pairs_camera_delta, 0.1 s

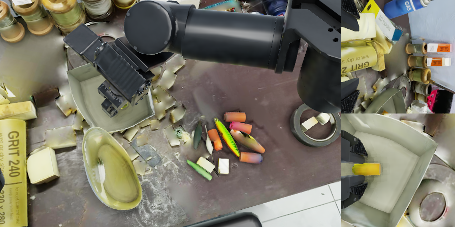R -118 -28 785, -17 18 97, 68 -69 25, 20. L -376 85 627, 0 -61 79, 100 0 0, 82. Camera 767, 0 -31 -95

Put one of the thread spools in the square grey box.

R: position x=-1 y=+1 z=+2 rotation rx=+0.0 ry=+0.1 rz=+0.0 grip=-11
